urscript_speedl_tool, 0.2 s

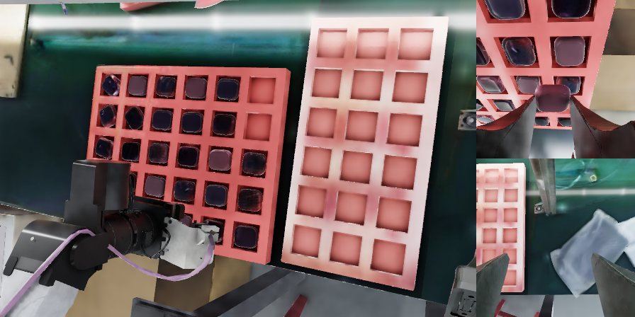R 76 416 -60, 12 57 81, 99 1 -15, 87. L -425 637 -52, 1 100 5, -16 5 -99, 35. Camera 723, -40 92 6, 92 40 0

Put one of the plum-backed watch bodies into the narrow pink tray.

speedl(in_tool([0.000, 0.000, 0.000, 0.00, 0.00, 0.00]), a=5) # right
rq_move(0) # right
speedl(in_tool([0.134, -0.001, 0.004, 0.01, 0.03, 0.00]), a=5) # left
rq_move(186) # left
